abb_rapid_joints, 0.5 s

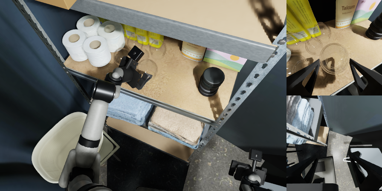R joints 44 17 16 -138 11 58 -3, 359 -287 -219, 56 -7 -83, -13 -99 0, 89. L joints -12 28 2 -119 5 59 -48, 624 181 67, 62 -52 -59, -64 -77 0, 83. Torso joints 706. Base. Camera 169 67 743, 45 13 -88, 14 -99 -7
T_ROB_R: MoveAbsJ [43.5,16.6,15.9,-137.5,10.6,58.4,-3.4], vmax, fine, tool0;
T_ROB_R: g_MoveTo 89.2;
T_ROB_L: MoveAbsJ [-11.9,28.3,2.3,-119.5,4.5,59.4,-48.4], vmax, fine, tool0;
T_ROB_L: g_MoveTo 82.8;
Set_torso [705.9];
Set_base [0.0,0.0,0.0];

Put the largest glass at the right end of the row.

T_ROB_R: g_MoveTo 89.1;
T_ROB_L: MoveAbsJ [-8.2,23.0,-6.0,-137.4,4.0,75.0,-37.3], vmax, fine, tool0;
T_ROB_L: g_MoveTo 80.0;
